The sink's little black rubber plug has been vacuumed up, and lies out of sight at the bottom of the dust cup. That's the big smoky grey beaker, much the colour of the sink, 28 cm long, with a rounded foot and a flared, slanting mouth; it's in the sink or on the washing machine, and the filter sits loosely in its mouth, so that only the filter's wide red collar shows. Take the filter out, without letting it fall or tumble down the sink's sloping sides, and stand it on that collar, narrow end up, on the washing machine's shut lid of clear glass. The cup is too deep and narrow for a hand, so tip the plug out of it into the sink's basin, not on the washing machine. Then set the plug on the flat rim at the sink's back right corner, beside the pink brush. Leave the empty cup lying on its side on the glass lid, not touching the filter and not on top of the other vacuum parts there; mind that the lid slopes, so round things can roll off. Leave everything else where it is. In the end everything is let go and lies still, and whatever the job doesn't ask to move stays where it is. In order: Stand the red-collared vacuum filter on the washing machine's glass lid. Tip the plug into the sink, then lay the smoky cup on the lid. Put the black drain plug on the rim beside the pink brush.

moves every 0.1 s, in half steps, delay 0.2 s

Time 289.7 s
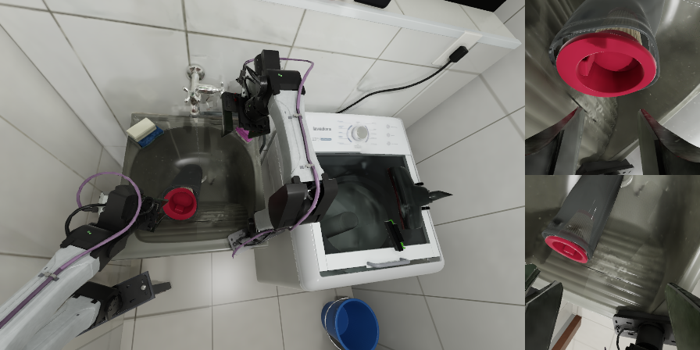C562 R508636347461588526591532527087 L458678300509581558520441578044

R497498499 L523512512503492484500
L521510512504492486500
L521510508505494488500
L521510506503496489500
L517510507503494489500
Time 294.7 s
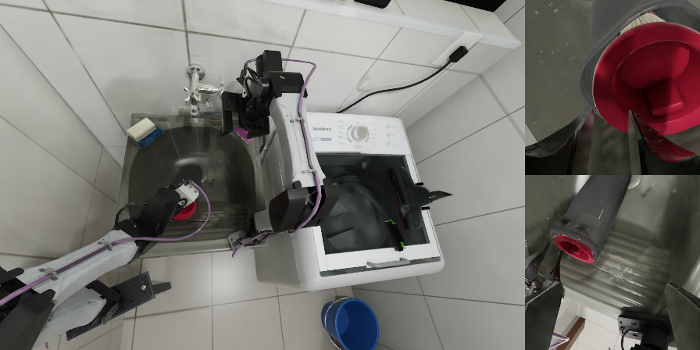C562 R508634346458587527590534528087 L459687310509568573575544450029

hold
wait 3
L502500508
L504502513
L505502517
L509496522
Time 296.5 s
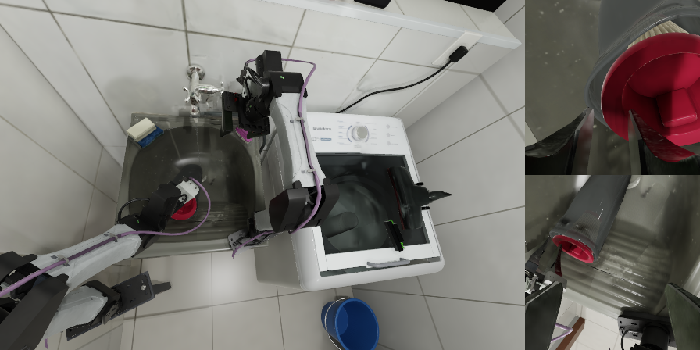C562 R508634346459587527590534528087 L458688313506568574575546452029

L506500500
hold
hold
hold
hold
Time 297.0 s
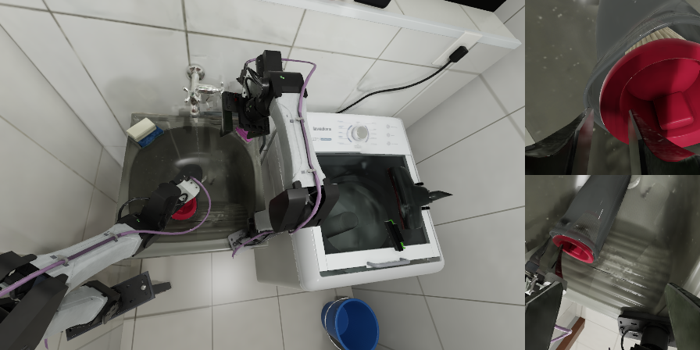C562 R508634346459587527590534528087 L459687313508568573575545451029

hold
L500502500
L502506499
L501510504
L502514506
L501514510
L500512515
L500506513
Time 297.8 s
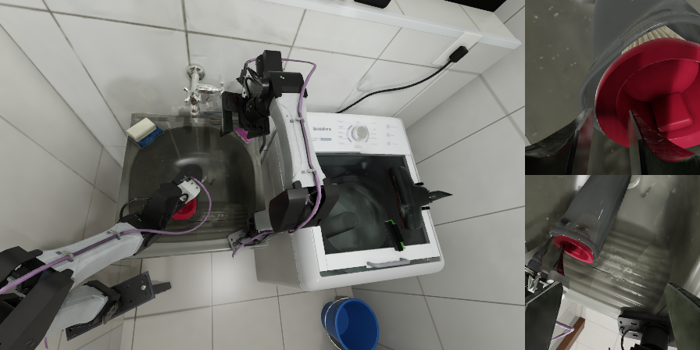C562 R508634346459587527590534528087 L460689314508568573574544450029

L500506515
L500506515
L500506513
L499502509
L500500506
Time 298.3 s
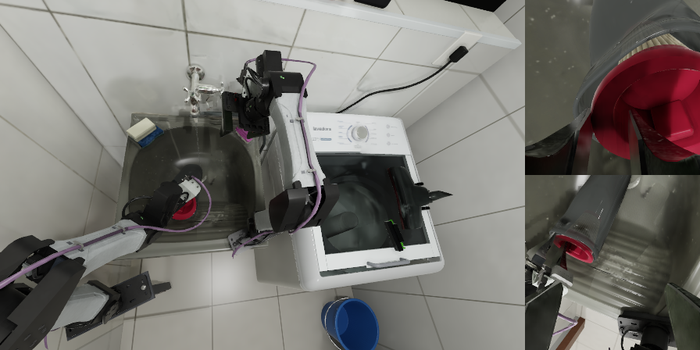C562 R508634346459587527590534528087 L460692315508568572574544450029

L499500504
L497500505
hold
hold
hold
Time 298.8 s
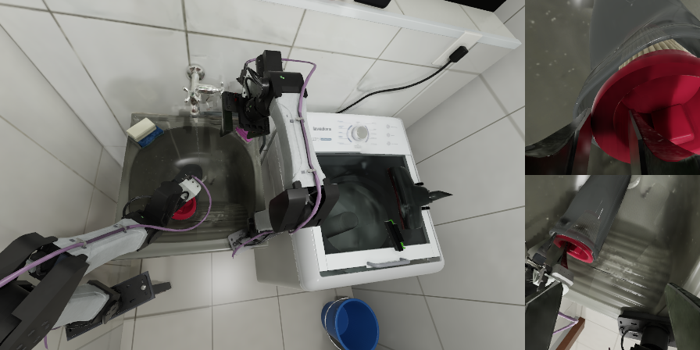C562 R508634346459587527590534528087 L460692316509568573574544450029

hold
hold
L500500500501498502478
L499500498501498502478
L499504496498500501485
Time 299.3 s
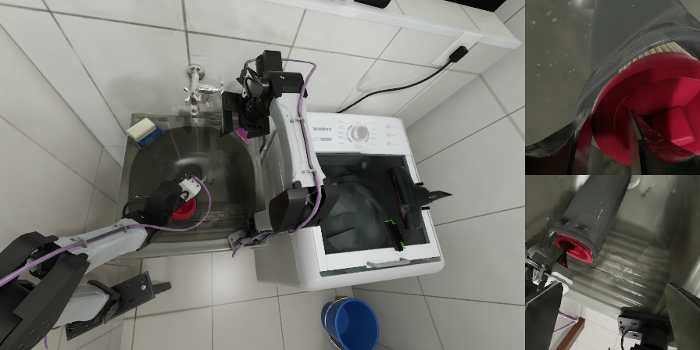C562 R508634346459587527590534528087 L460691317508567574574545451022

L499504496498500501485
L501504496498500501485
L501504496
L499504496
L499504496
L499504496
L499504496
L499504496
L499504496
L499502496
L499502496
L499504496
L499504496
L497502497
L497502497
L499502496
L499502496
L499502496
L497502497
L497502497
L497502497
L499502496
L499502496
L499502496
L497502497
L499502496
L499502496
R484520484494504508489 L499494490
R469540468489508518489 L498484482
R457552455485510526493 L499476475
R444542455489512533500 L499462465
R432534458493512538500 L501452458
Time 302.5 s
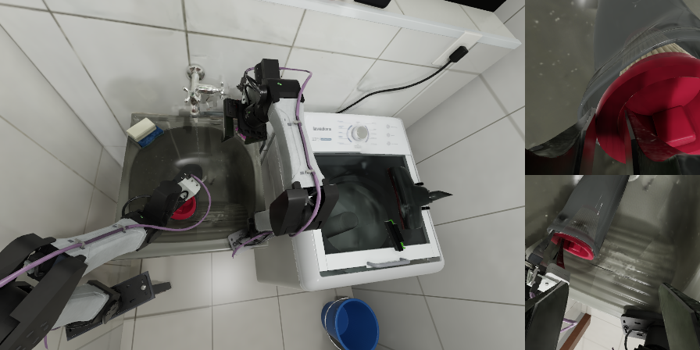C562 R508641343458588523590537522077 L459690316508567573575544451021

R429532459492512540500 L500440460506500498490
R427532462492512540500 L500428460509500495490
R429530466490512541500 L497422457511500495490
R428528464490512541500 L498416454511502495490
R443508480496508533500 L497440470507500496490
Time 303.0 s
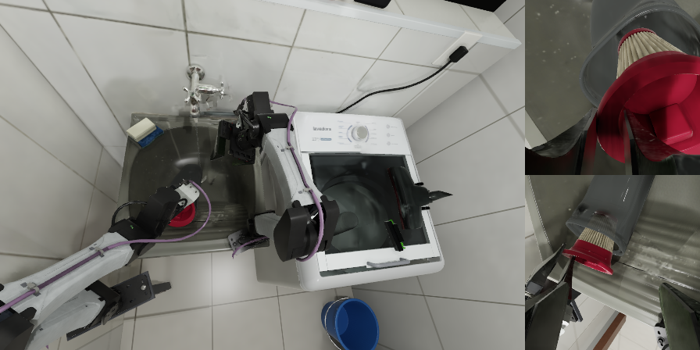C562 R500654332447583519585552509077 L461681307511568573574543449021

R448500483490508535500 L497436482512506490490
R449496484485508538500 L498424492516512483490
R456498480483506533500 L506420500519514479490
R467482483475504533500 L512414513525522473490
R475462493471504534500 L517420522526530471490
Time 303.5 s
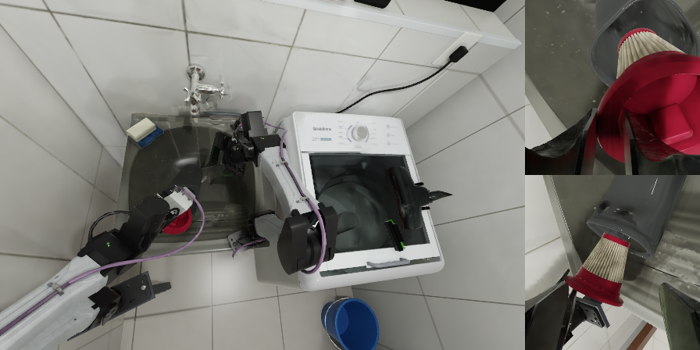C562 R493661327436575517576565497077 L459670300516565575575541449021

R484456497461502537500 L520412529531536465490
R489454497455502537500 L527404532536542461490
R491448492451502536500 L535410537540548460490
R491444486451500538500 L539412544546550458490
R493444483449498537500 L540416555550550459490
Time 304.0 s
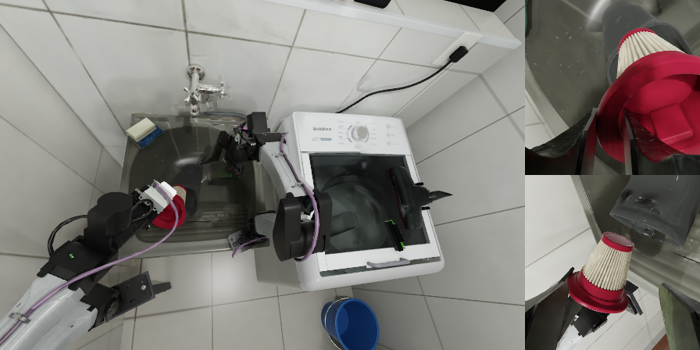C562 R491659328426567508564574479077 L456661302532555577578531446021

R495444483447498538500 L542416560555552460490
R492452482461498531500 L543418551551544469490
R494452481463498530500 L538418547552542473490
R495450483465500530500 L534410542555538474490
R496452489465500528500 L524412545553534475490
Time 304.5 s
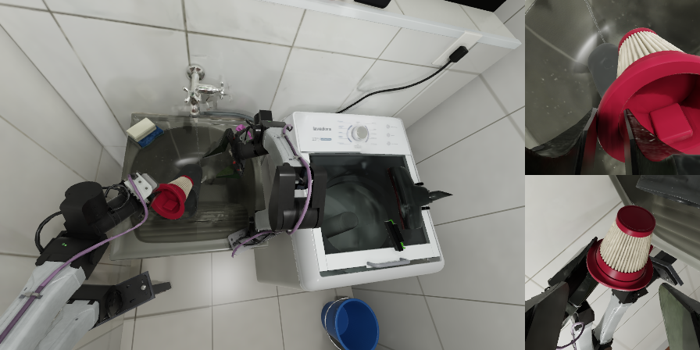C562 R492654327416555494552574457077 L457659309556537574573519435021

R495458489472500523500 L522420531547528481490
R495458489476500522500 L522422524545526484490
R495460491475500520500 L519424521543524484490
R496460495473502521500 L513434523539524486490
R496460495473502521500 L510438520538522486490
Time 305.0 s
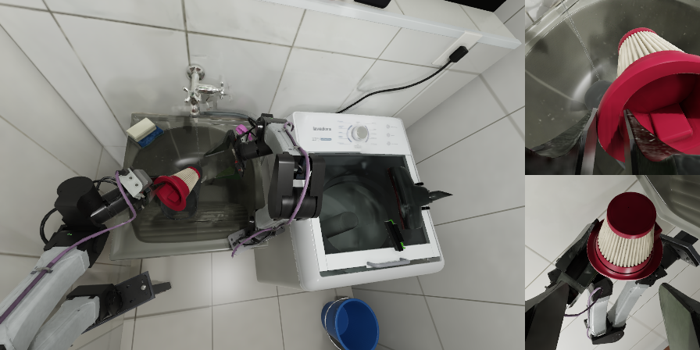C562 R492651327412547488546572447077 L459655315567520571569518430021

R496458495471504522500 L510436518540522487490
R495460497475504520500 L510436513539520490490
R495464497480502517500 L511440507536516493490
R493466498484502516500 L511444501531514499490
R494468500487502512500 L508450498527512500490
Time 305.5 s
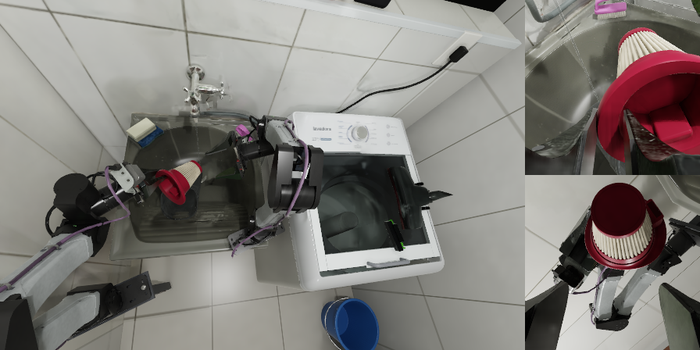C562 R493650326410541484542569441077 L459653319573509568566516427021

R494470500487504512500 L506458498525510500490
R494470500487504512500 L504460499524508503490
R496476499488502510500 L504464501521506502490
R497482499490502507500 L503474501518504503490
R499490496493500504500 L501478502513502502490
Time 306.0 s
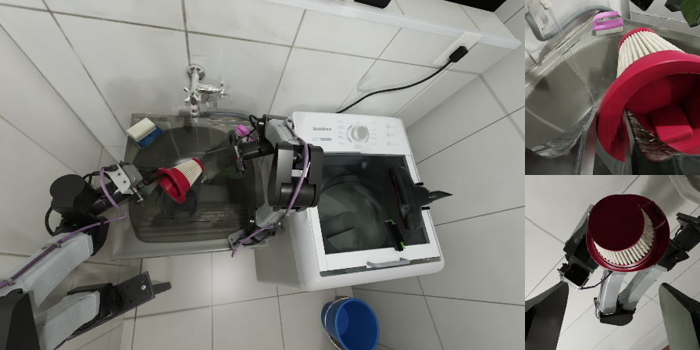C562 R492647327408536484538569438077 L460649319576504565563520425021

R501494496 L499486503509500501490
L497494503
L496498501
L498500501
hold
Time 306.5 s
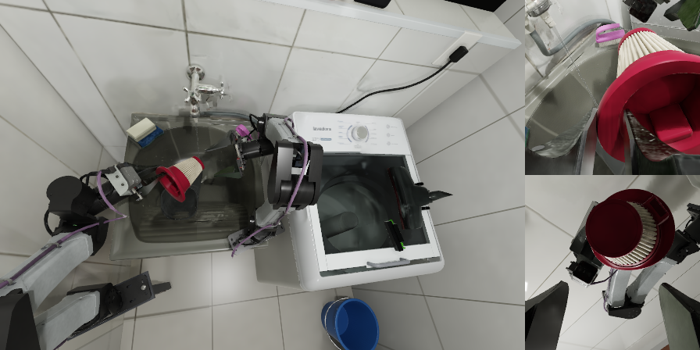C562 R492645326407534483536568436077 L460646319576500565562525426021

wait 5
R481512500513498500500
R460522498523494501500
R463520497523496501500
R456518495528494504500
R459514502531498505500
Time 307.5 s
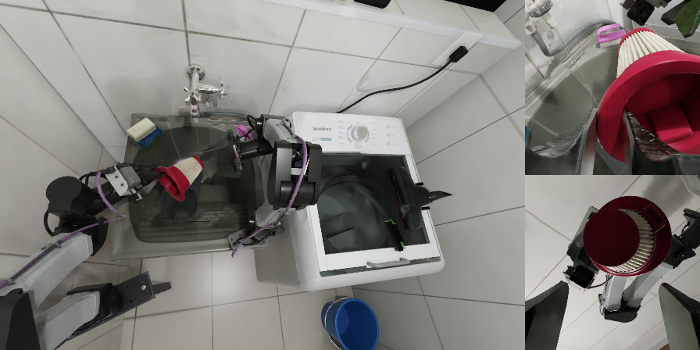C562 R490648326408535482538570439077 L460646319576500565562525426021

R456516499529496506500
R467508502523498507500
R473504506523500505500
R474504504523500505500
R472502498523498505500
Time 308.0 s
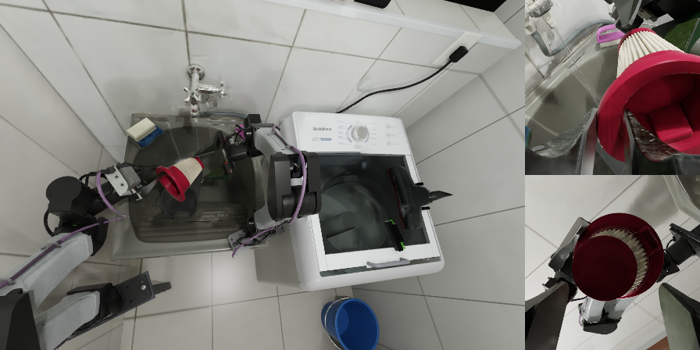C562 R483651325408537484540576449077 L460647319576500565562525426021

R472502498523496505500
R475504501522496504500
R477506501522498504500
R479506498520498504500
R483504499518500503500
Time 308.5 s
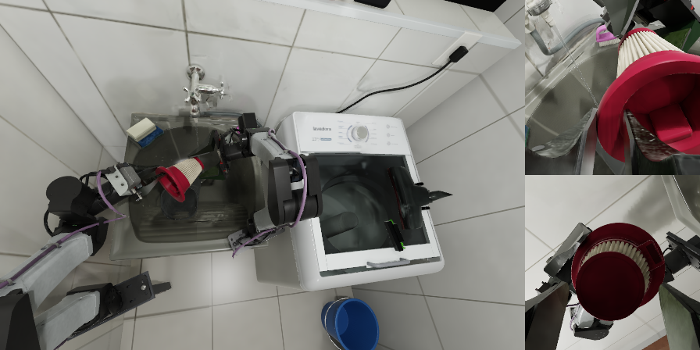C562 R480653325408536485539580455077 L460647319576501565562525426021

R487500500517500501500
R492498500515500502500
R493498498515500500500
R493500498513500500500
R493500498513500500500
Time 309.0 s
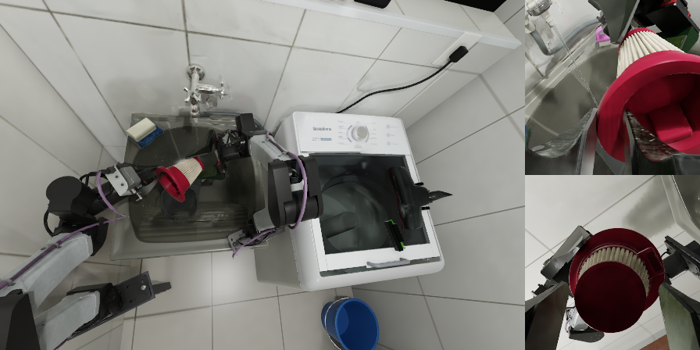C562 R478653326407535486538582458077 L460647319576501565562525426021

R494500500511500501500
R497500503508500500500
R497502503
hold
hold
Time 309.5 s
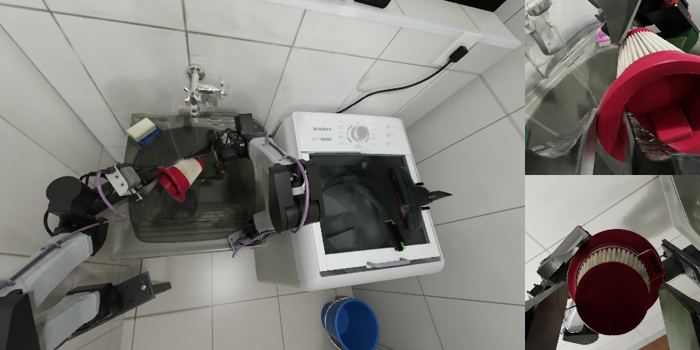C562 R477653325408536487538584462077 L460647319576501565562525426021

hold
hold
R502500499500500500460
R501500497500500500460
R502500499500500500474
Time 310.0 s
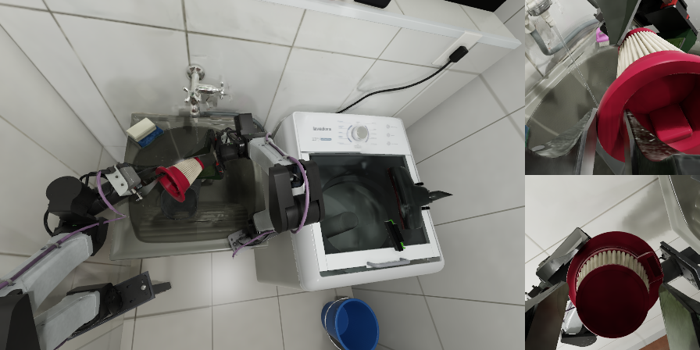C562 R477653325408536487538584462069 L460647319576501565562525426021

R501500497500500500477
R502500499500500500477
R502500499498500501477
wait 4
L500500500500500500529
L500500500500500500529
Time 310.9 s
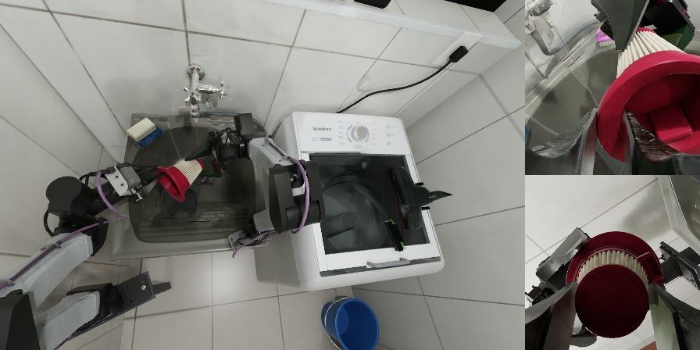C562 R477653325408536488538584462059 L460647319576501565562525426021

L500500500500500500524
hold
hold
hold
hold
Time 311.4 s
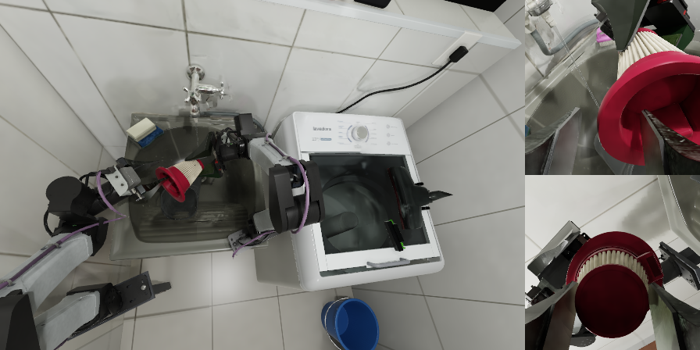C562 R477653325408536488538585463059 L460647319576501565562525426049

R519502521503500495490 L474494485497498499500
R540506542505502490490 L449488470494494500500
R555506561506502486490 L434486458491494499500
R550502553512502477490 L434494468479492494500
R544502532513500469490 L436508482467490489500
R531500513511500469490 L446512494465492488500
R533500517512504465490 L441492498467488487500
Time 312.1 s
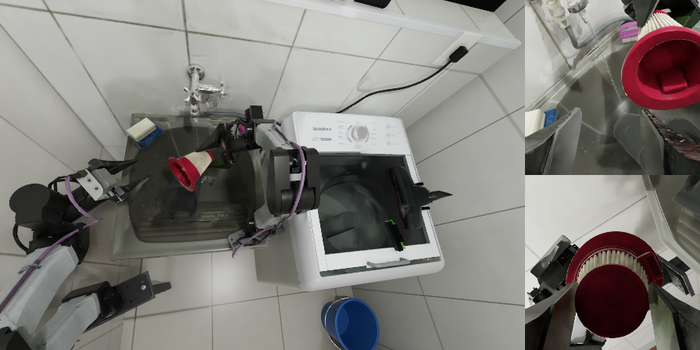C562 R485654335411544493544584467059 L446642315568502573571523433049

R537496524515506460490 L435480493469486487500
R533490525516506466490 L446480489473488487500
R536484529520508462490 L448480481472488484500
R541486529521510460490 L447480472469486480500
R536488527516508466490 L456480474473488481500
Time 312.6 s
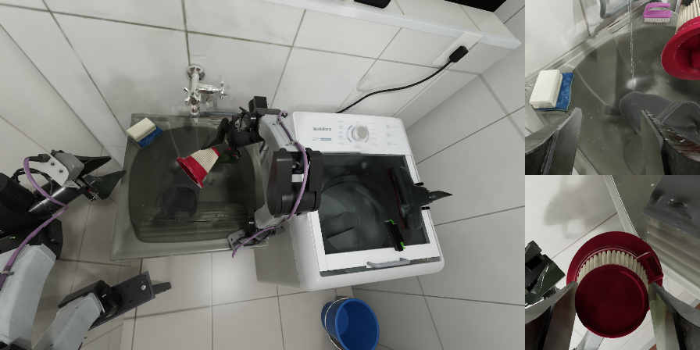C562 R489654338420560498558577472059 L433639316558509581580511441049

R537486530520510462490 L460470466474486479500
R542486533520510458490 L463468455473486475500
R536486529518508465490 L471470461478488477500
R538482534522510462490 L477464453478488476500
R542484533522510457490 L483464445476486470500
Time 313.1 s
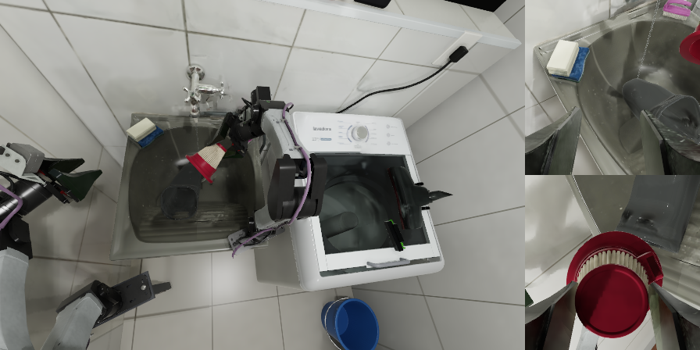C562 R496653344436576508573564477059 L419632311544516588590495456049

R534484529520508464490 L485466452480488475500
R544474528522512464490 L493458445481488472500
R558468526525514461490 L501456437482486468500
R551468522523514466490 L504462446485488471500
R564458518524518469490 L517462448489490470500
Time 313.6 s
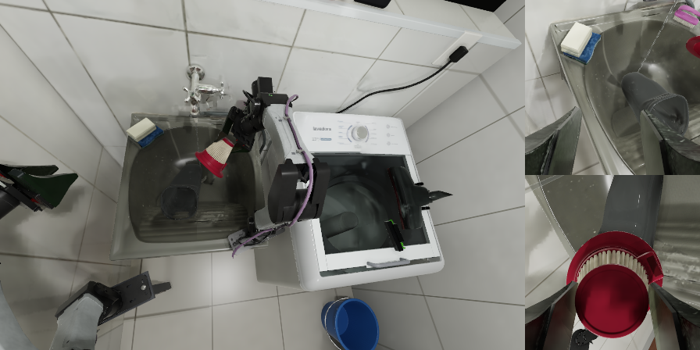C562 R502652348452586518583551478059 L412626303533523592594481471049

R578454514523522472490 L526464450488492468500
R592450511523524472490 L521456447490488468500
R600444511525526471490 L525450446492488467500
R601442508524524469490 L534450448492488467500
R600442506524524469490 L536452447493488464500
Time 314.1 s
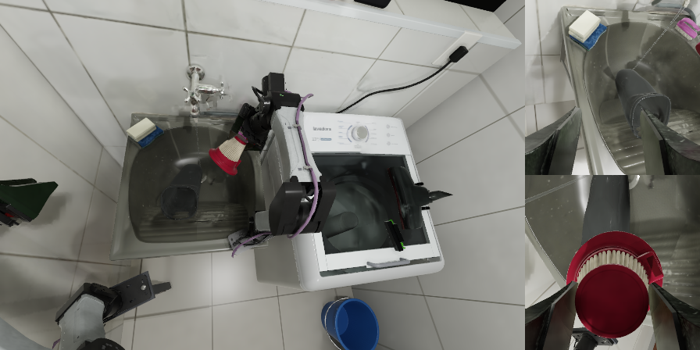C562 R513647348466589530587542474059 L410620294523526594594469485049

R575454506519516475490 L536464461495494470500
R577456505519516475490 L533478477499502475500
R583454503521518473490 L532486490502506480500
R598444505525524471490 L524486495504506486500
R578448507521518474490 L518482498505506488500
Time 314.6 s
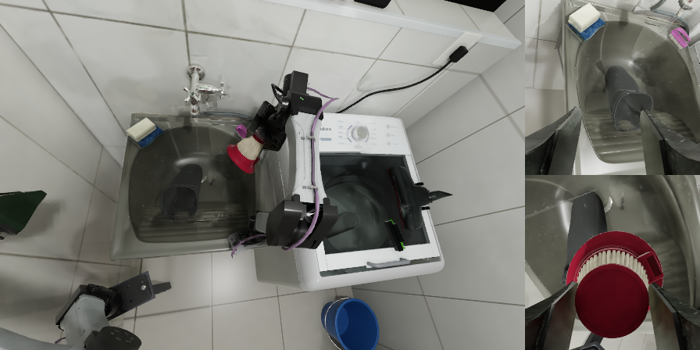C562 R527641348479589540587535467059 L412615287517529594591459496049

R578446507521518474490 L518482498505506490500
R583446505521518473490 L515484500506506492500
R600442504522524470490 L508490500505504494500
R579446505521518473490 L504494501
R578444503523518472490 L502496499
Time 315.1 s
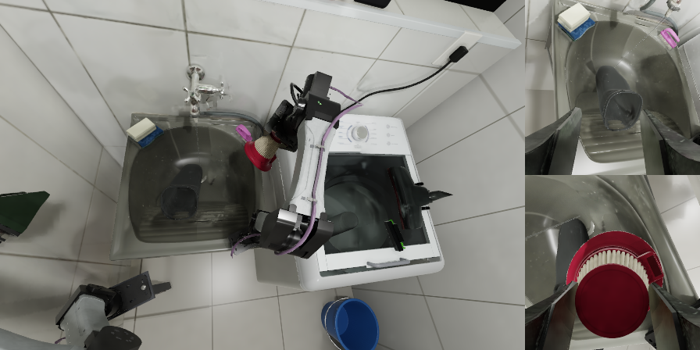C562 R542634347495587549586529457059 L415613286520526594589455493049

R586444500522520470490
R602436499523526468490
R603440487523532466490
R600448473518536465490
R586456473515532468490
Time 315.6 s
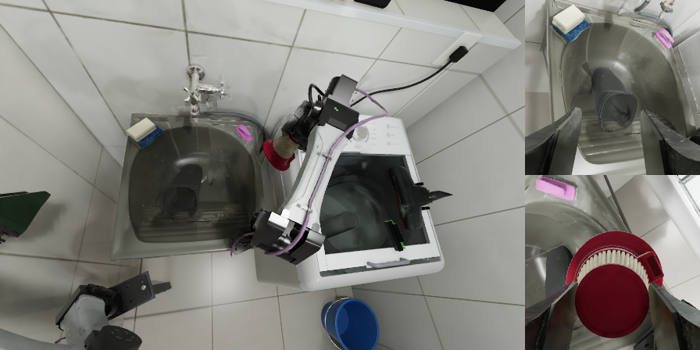C562 R554629345508584554583525449059 L415612286521525594589455492049

R580470462509534470490
R577484451504538472490
R569490451502536474490
R571492444500538475490
R573492439500542475490
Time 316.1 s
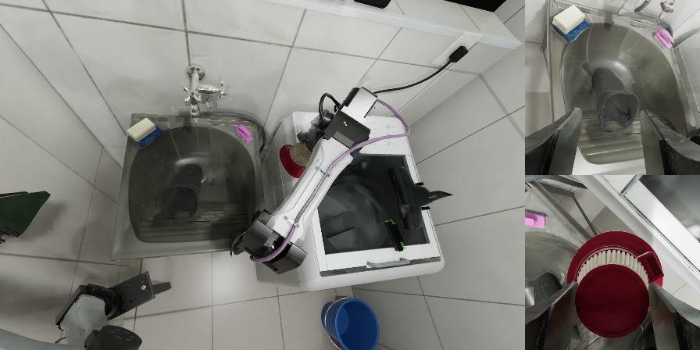C562 R567627335529580552572518433059 L415612286521525595589455492049

R569494445499538475490
R568494441498538473490
R573494438498540473490
R570492443498538473490
R574488441497540471490
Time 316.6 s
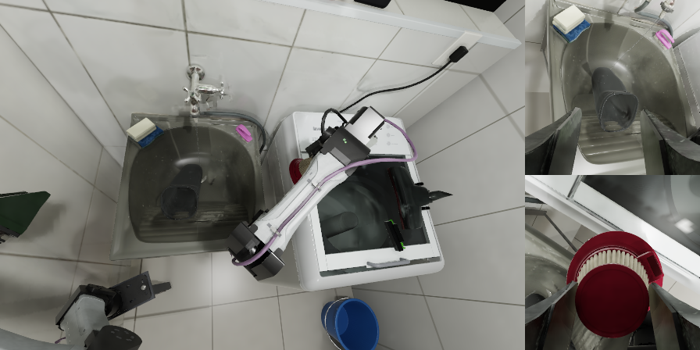C562 R574629323543580542557512418059 L415612286521525594589455492049

R577486438497540470490
R574484443497538471490
R577484438495538470490
R580484435494538468490
R576484441494536468490
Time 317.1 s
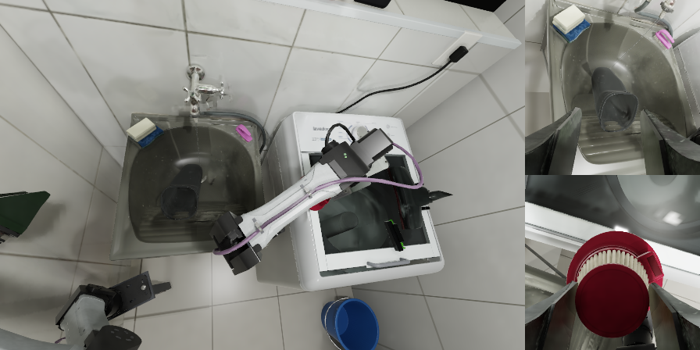C562 R581632312553580528539507408059 L415612286521525594589455492049

R579484438494538468490
R582482435494538466490
R580482435492538467490
R587494443492534469490
R594504452493532471490
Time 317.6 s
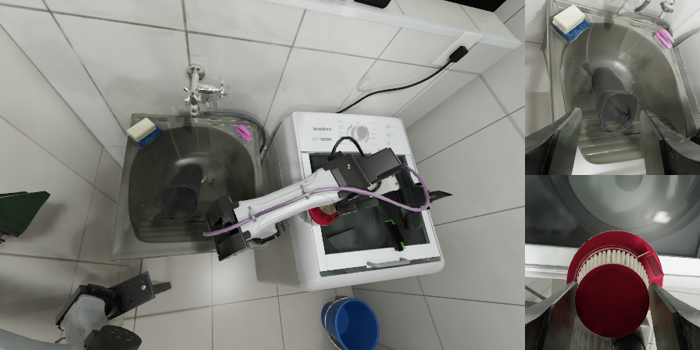C562 R590636300561578513519502402059 L415612286521525594589455492049

R599512454494532473490
R589502464494526475490
R586496473494522475490
R580496475494520475490
R574496475494520475490
